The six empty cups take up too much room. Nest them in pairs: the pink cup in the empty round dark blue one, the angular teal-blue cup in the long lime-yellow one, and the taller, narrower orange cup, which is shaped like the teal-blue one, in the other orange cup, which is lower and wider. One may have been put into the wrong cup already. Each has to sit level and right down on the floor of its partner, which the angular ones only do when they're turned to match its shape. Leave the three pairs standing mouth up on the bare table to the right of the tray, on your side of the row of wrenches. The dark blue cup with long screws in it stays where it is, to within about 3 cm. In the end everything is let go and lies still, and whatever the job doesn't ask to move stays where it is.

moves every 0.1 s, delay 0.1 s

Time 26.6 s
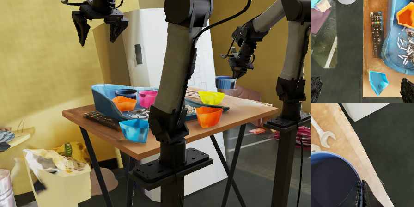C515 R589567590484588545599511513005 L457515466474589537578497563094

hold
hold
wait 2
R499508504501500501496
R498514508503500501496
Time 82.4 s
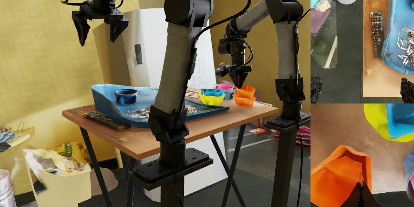C515 R588572564507599484464517592002 L457515466474589537578497563094

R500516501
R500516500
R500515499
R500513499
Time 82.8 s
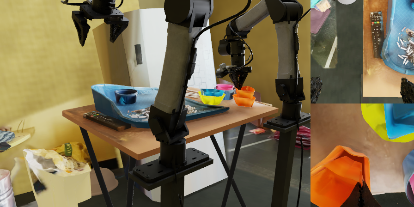C515 R588574564507599484464517592002 L457515466474589537578497563094

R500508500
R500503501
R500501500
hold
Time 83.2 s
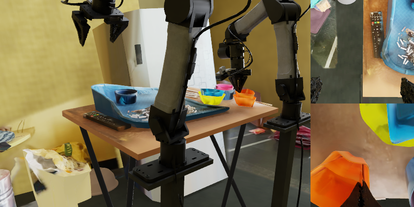C515 R588576564507598483464518591002 L457515466474589537578497563094

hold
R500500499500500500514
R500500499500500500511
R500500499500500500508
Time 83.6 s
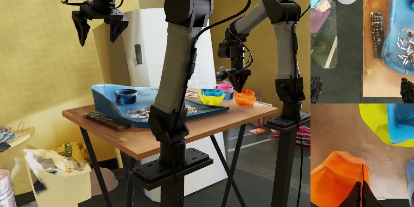C515 R588577564508598483464518591013 L457515466474589537578497563094

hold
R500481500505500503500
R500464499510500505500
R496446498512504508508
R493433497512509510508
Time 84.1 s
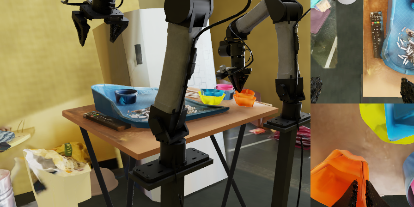C515 R588571565504599491463510592016 L457515466474589537578497563094

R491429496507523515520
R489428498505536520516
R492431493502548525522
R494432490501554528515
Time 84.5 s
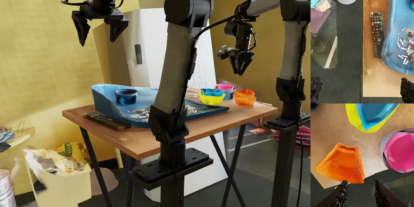C515 R587551567489599502487496599042 L457515466474589537578497563094

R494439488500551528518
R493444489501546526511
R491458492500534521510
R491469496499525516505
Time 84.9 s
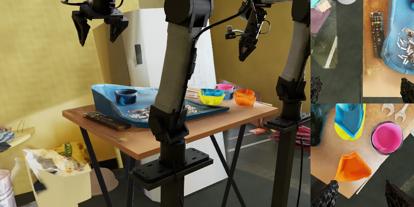C515 R588539564474596513529495596061 L457515466474589537578497563094

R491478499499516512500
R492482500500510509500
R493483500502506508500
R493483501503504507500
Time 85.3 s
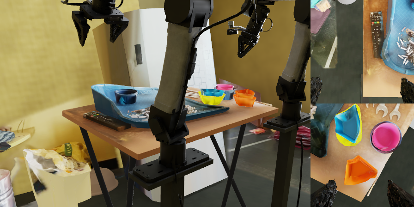C515 R588536564470594514543500590064 L457515466474589537578497563094

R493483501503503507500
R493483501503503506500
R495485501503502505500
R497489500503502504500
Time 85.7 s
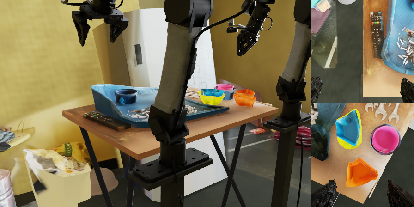C515 R587534564467593516545501589064 L457515466474589537578497563094

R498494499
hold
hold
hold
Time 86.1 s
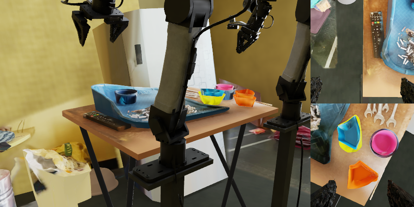C515 R586532564464592518546500589064 L457515466474589537578497563094

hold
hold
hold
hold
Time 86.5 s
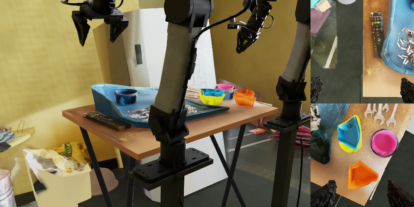C515 R586532564464592518546500589064 L457515466474589537578497563094

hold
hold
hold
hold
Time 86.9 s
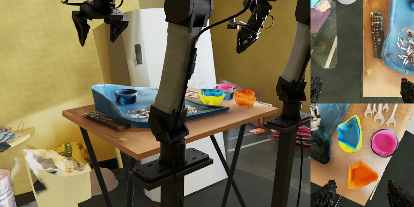C515 R586532564464592518546500589064 L457515466474589537578497563094

hold
hold
hold
hold
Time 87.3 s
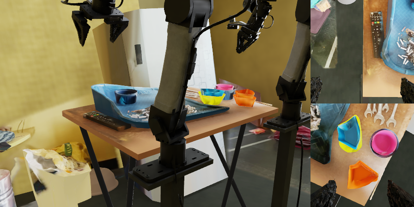C515 R586532564464592518546500589064 L457515466474589537578497563094

done
